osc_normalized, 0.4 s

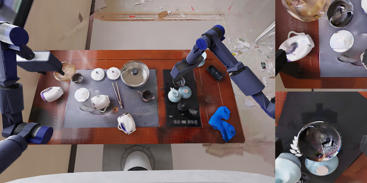R 504 -254 87, 1 0 -100, 49 -87 1, 82. L 475 409 194, 0 0 -100, -1 -100 0, 82. Base. Head 0 72. Camera 177 1 780, 32 -1 -95, -2 -100 0

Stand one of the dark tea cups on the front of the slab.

[0.018, 0.011, -0.034, 0.004, -0.001, -0.004, -1.00, 0.000, 0.000, 0.000, 0.000, 0.000, 0.000, -1.00, 0.000, 0.000, 0.000, 0.000, 0.000]
